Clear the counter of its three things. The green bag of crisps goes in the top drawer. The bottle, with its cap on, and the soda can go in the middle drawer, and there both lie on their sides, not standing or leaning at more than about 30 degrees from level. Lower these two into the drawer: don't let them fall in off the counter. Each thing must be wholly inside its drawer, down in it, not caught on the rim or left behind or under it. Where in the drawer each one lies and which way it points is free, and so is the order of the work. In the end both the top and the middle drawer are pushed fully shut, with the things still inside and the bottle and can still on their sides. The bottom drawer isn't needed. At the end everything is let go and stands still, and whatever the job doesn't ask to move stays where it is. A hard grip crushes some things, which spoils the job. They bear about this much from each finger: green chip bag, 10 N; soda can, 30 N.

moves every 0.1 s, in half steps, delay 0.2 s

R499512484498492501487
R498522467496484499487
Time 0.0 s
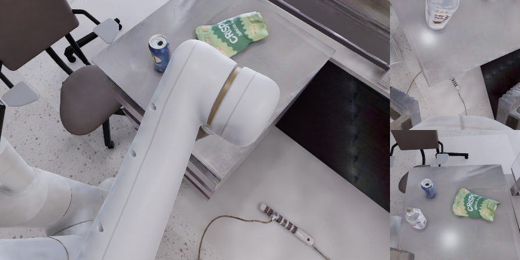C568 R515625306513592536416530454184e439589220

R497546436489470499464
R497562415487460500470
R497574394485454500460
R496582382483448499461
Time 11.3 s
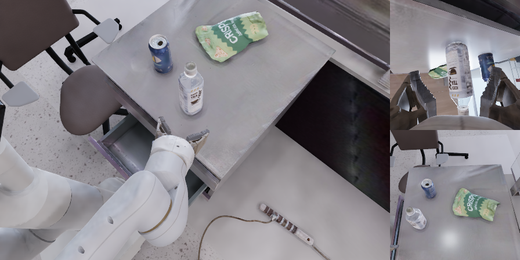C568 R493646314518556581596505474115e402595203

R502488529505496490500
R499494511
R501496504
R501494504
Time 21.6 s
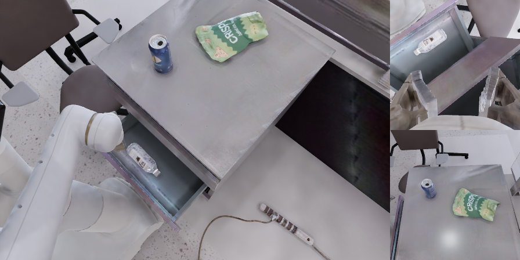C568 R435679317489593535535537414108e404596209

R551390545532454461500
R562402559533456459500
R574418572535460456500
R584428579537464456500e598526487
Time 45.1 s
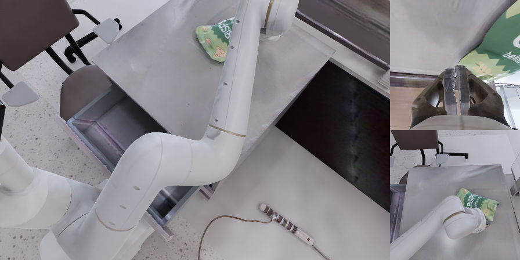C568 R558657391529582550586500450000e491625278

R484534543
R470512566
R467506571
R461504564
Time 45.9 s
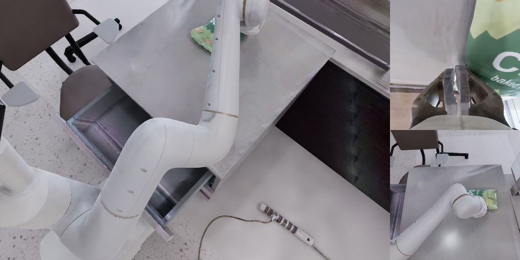C568 R547667411529582549586501449000e490628289

R479454515e480478518
R487434500499500496515
R482426495499500496515
R462450493494500495540
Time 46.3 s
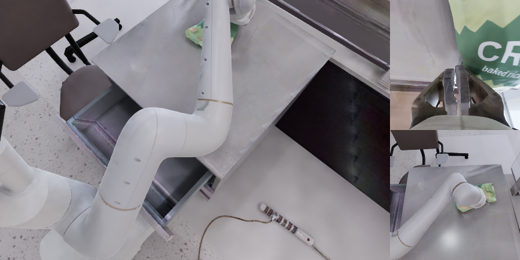C568 R541661415529582548586499449004e487624293

R446476493492500494540
R436492494489500493540
R435492492491500492540
R435494492491498492540
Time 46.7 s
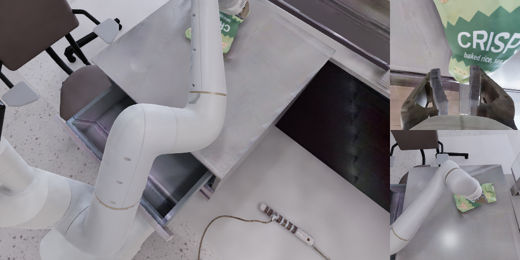C568 R531655413532584544585494448060e483619293

R439494491490498495540
R453494495493500496540e476470497
R466496498496500495534e478472496
R484494496499500496518
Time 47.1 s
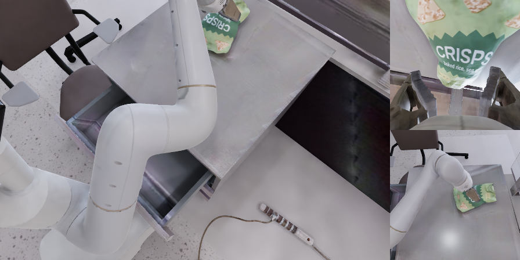C568 R519654412535585539585488449124e479615292

R496496499499500498506
hold
hold
hold
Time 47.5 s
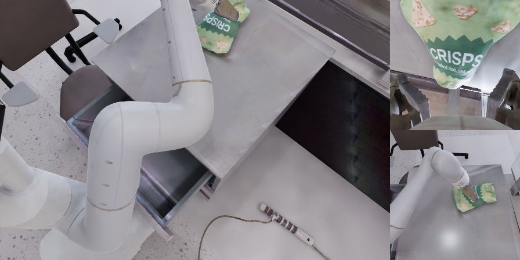C568 R517654412536585538585486450142e477612292

hold
R514502512502508499500
R525504528503516497500
R538518549503522497500
R544530564505526496500
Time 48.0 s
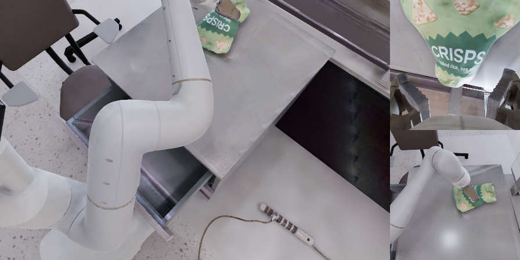C568 R520653413540584537582486444142e477614296

R535552554504516499495
R520566540500506500495e499522540
R521560523498502501495e501512523
R513554517498500499495
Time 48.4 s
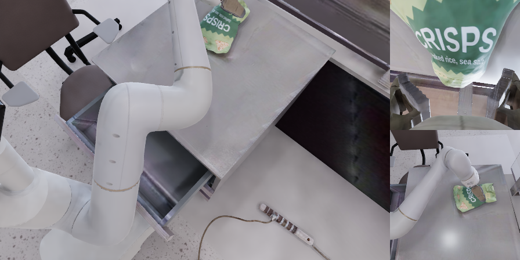C568 R528661424546582534573487433138e477619307

R508542512500500500495
R504534507500500500495
R504518501500500500495
R504510499498500501495
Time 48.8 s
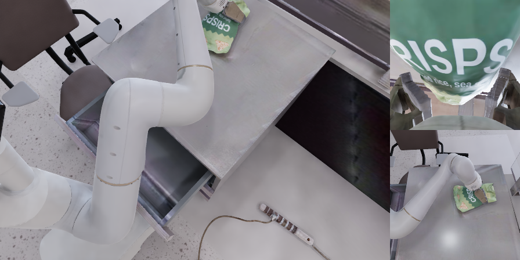C568 R529669426546582534574486434131e477621310

R504504499498500501495
R504504499500500500495
R500504500500500500495
R500504500500500500495
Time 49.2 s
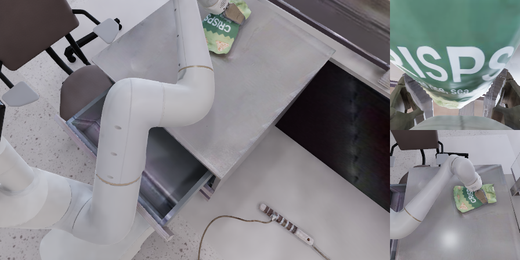C568 R530670426546582534573486434124e478621310

R500502500500500500495
R500502500500500500495
R502502499500500500495
R501502498500500500495
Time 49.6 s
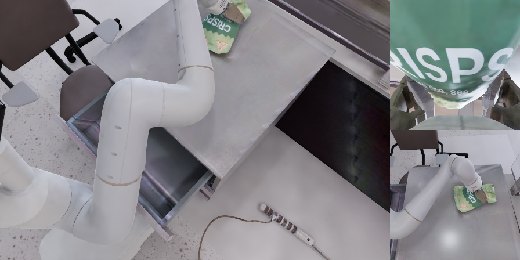C568 R530670427546582534574486434118e478621310

R501502498500500500495
hold
hold
R502502499498500501508
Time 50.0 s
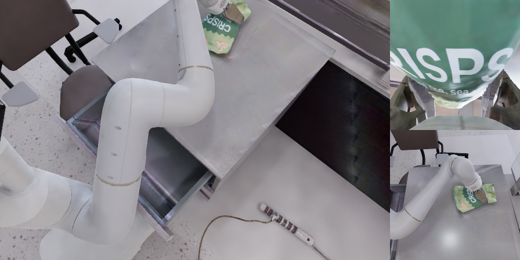C568 R530670427546582534574486434116e478621310

hold
hold
hold
hold
hold
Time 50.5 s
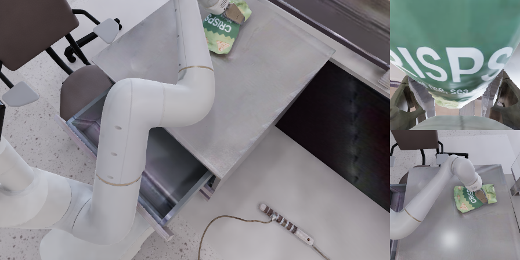C568 R530670426546582534574486434116e478621309

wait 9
R493484496500500500506
R488466489
R467440472504488501500
R448418459508478500506
R427426432512460498500
R406450418514442498500
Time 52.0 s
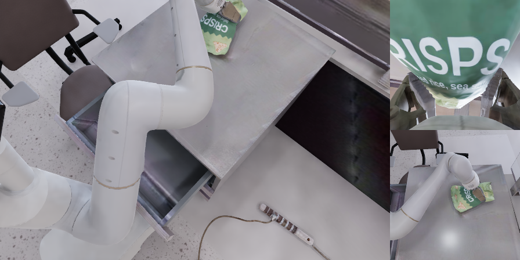C568 R523663422542583537579487440113e477616300

R402464404514438498506
R404468404516438499500
R406474403516438499500
R410476402514442498500e465474364
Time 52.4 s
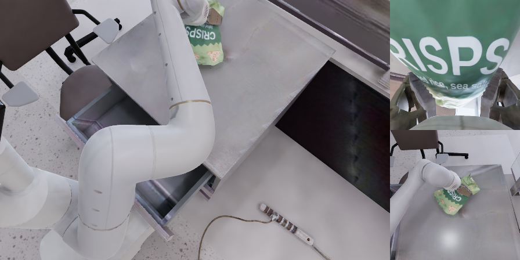C568 R499659407517578560598491483113e476607271

R413480399512448498500e459478379
R414480396510452497500
R422484392508458498500
R425486389506464498500
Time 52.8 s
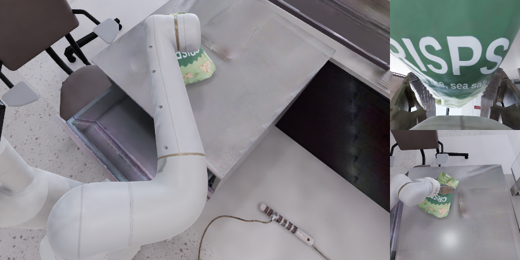C568 R478657387489574567596491526113e469603246

R434488384503472497500
R437490381501478498500
R444492377499486496500
R450494375498492494500
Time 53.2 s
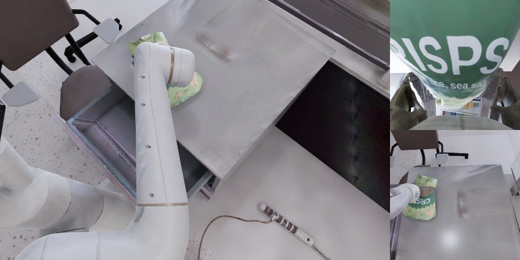C568 R461656364472572563586490550113e457601227

R456496373496498493500
R461498370494502493500
R466498379494504493500
R470500388494506493500
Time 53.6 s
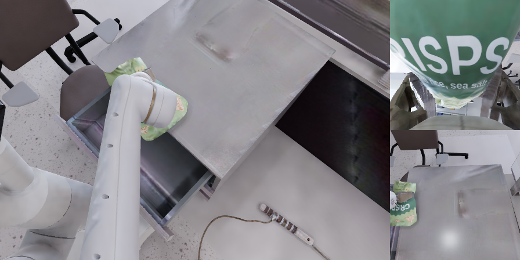C568 R449655338469574559582490556113e432598211

R473504395494506493500e352508474
R476508401494506493500e379526467
R488540420496502493500
R502578437495500491500
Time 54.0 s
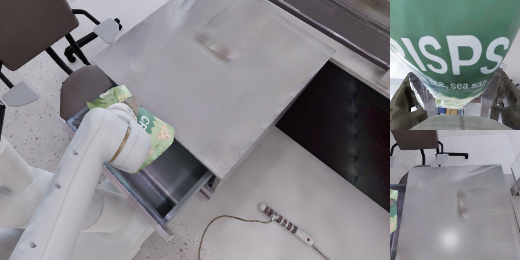C568 R441657316471578556581489557113e405598203

R509610466495498491500e547544440
R515628487495498491500e595550434
R510628512501492498500
R515630523
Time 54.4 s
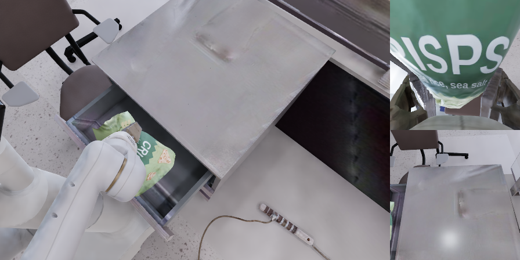C568 R443678307477582552580486558113e406605195

R516622525e640536493
R514610525e638540500
R504598520
R496596507
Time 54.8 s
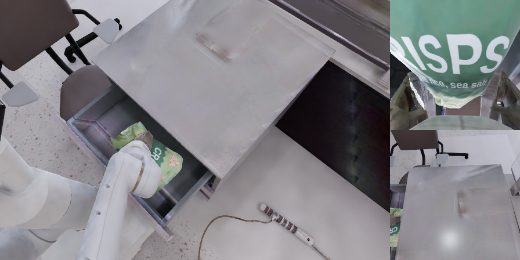C568 R448703312476582553580486558113e430612191

R496588501
R496580501
R497554503
R497530503
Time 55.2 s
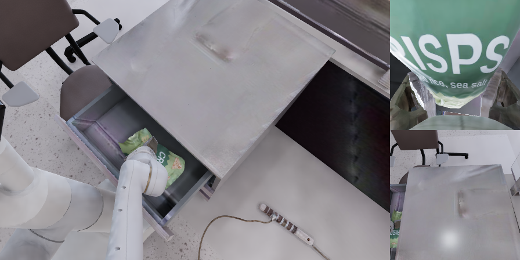C568 R447722312476582552580486559113e446616193

R501512504
R502504501
hold
hold
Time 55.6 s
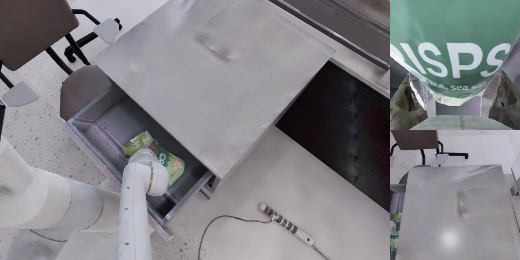C568 R447726313475581552579486559113e451618195

R502498501499500498516
R502498501499500498516
R502480499499500498509
R502462499
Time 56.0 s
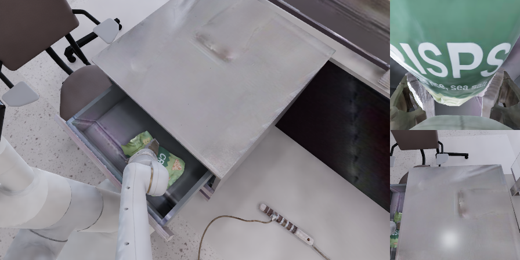C568 R447726313475582552579486560127e449617195

R512428490496508499500
R517404480492514500500
R537398451481530499468
R552402424471544500468
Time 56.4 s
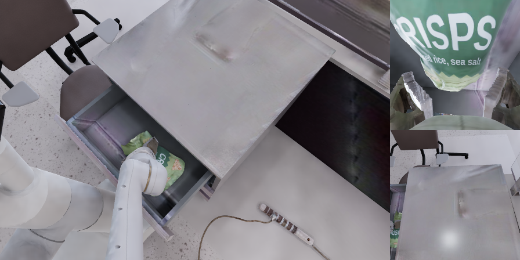C568 R447714310476583549581490558128e437612194

R563414406465552500460
R566426399461556501467
R562434394461558501460
R556436393461556501465
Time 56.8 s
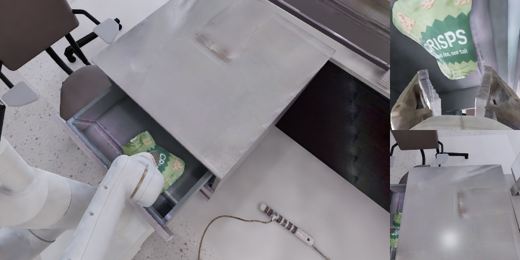C568 R458697291487593533596503527071e410601199

R532450386459556502463e433468549
R511462384459554502477
R486478377459554504482
R470490373459554504490
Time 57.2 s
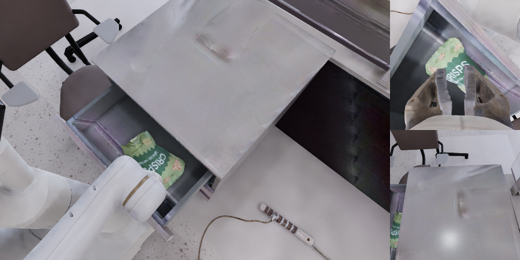C568 R464687267492599508598509485020e394593209

R463510377461550503486
R464522388465546502490
R474562428478530503500
R485598465488514502500
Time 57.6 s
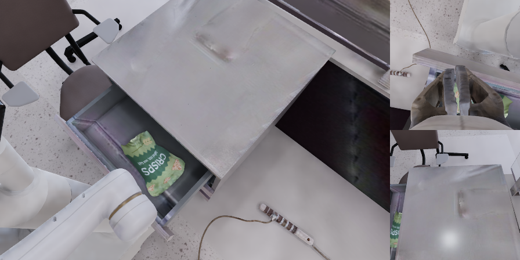C568 R457688242488598484586502448000e386590214

R496596493
R502578508
R512546519e565508472
R518522526e557506483
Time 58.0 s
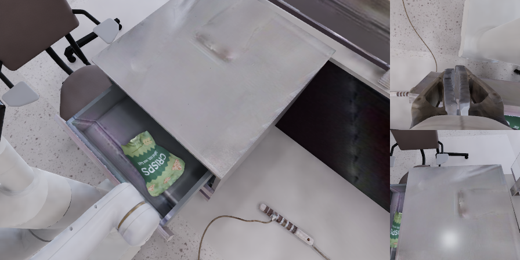C568 R456706237487597479581499442000e394592209

R523506529
R526502532
R535498542511496495500
R539498547518494490500
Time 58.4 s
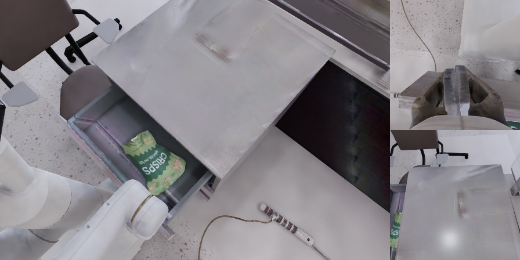C568 R460709241486597479581499442000e404594205

R552498562527492486500
R566496574534490481500
R576494586539488478500
R579494589541488477500
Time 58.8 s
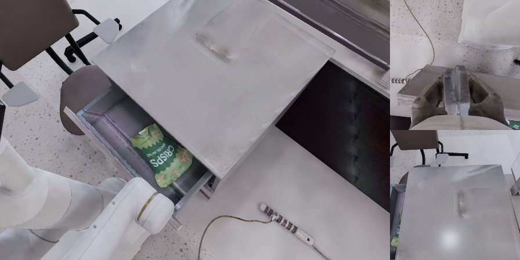C568 R469710252495600495585502447000e408596202

R576496586542488479500
R576496586542488479500
R575494584540490480500e545530470
R575492582540490480500e551532470
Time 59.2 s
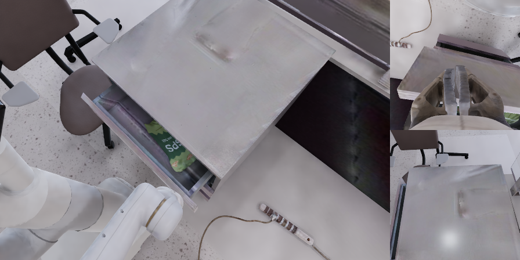C568 R485710269509597524590502456000e413601196

R558494566529492485500
R542494550520494490500
R526498532511496495500
R519498521
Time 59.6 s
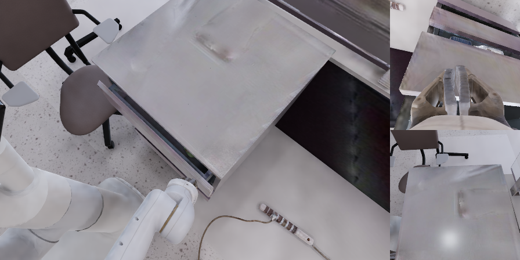C568 R497709283518588544592500462000e422606191

R517496520
R517494520
R514492519
R514492519
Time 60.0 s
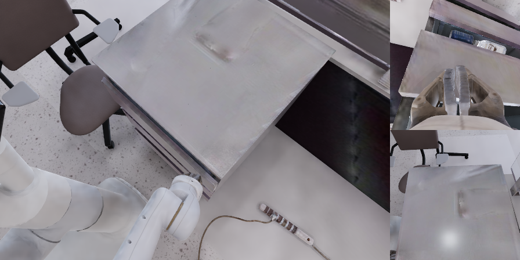C568 R500710285518587546593500462000e426608191

R510494514
R507492510
R507490510
R507490510
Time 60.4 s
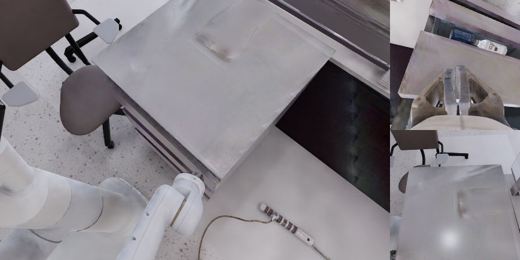C568 R501711286518588545593501462000e428608191

R507490510
R508490512
R507490510
R507490510
R498488501503500497514
R486486489503500497514
R473476464501500498540
R461470441500502500540
R466468437500504500540
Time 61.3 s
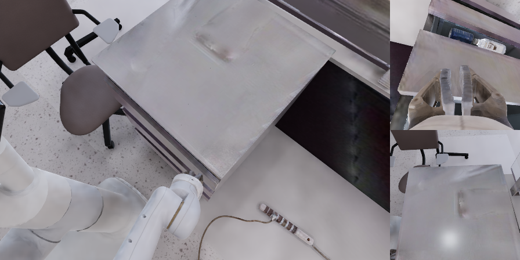C568 R499709285518587547593500463020e424607190

R473468444500504500540
R483474463500502500540
R493480477499504498540
R498488492499502498540
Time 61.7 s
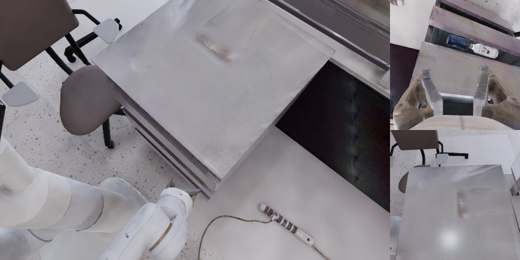C568 R491703273518587546593500463092e408606189

R501494496500500500540
R500496500500500500527
R501496502502500499511
hold
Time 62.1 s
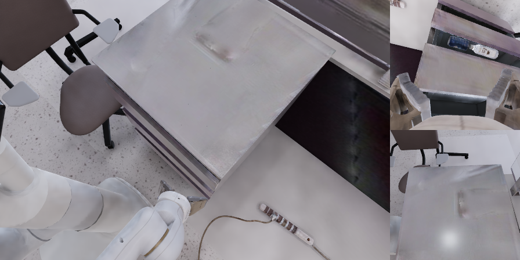C568 R491702272518587546593500463148e404605189

hold
hold
hold
hold
